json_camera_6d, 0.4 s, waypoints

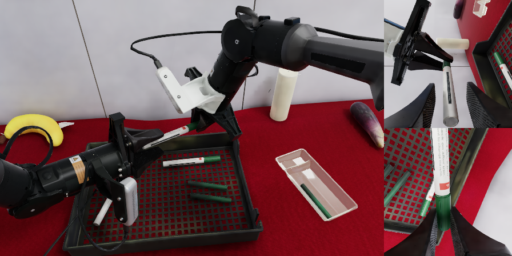R 15 -10 605, -30 54 79, -51 -79 34, 13. L -67 29 554, 80 -30 53, -5 84 54, 34. Camera 570, -3 -73 -69
{"right": {"position": [0.015, -0.010, 0.605], "rotation": [-0.807, 0.295, -0.512, -0.508, -0.790, 0.344], "gripper": 0.013}, "left": {"position": [-0.067, 0.029, 0.554], "rotation": [0.601, 0.461, -0.653, -0.049, 0.837, 0.545], "gripper": 0.034}}

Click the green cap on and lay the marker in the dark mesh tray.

{"right": {"position": [0.017, -0.008, 0.609], "rotation": [-0.814, 0.295, -0.500, -0.500, -0.793, 0.347], "gripper": 0.000}, "left": {"position": [-0.107, 0.045, 0.533], "rotation": [0.653, 0.365, -0.663, -0.037, 0.890, 0.453], "gripper": 0.021}}
